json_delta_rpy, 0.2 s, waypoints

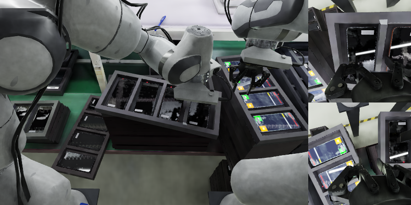R 391 -330 423, -29 8 -95, 26 97 0, 48. L 361 -151 351, -2 -10 -99, 24 97 -10, 77. Camera -123 -5 991, 62 1 -79, 2 -100 0

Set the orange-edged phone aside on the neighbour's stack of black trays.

{"right": {"position": {"x": 0.0, "y": 0.2, "z": 0.0}, "rotation": {"roll": 0.0, "pitch": 0.1, "yaw": 0.1}}, "left": {"position": {"x": -6.9, "y": 5.9, "z": 20.5}, "rotation": {"roll": 1.3, "pitch": -0.4, "yaw": -1.0}, "grip": 0.87}}
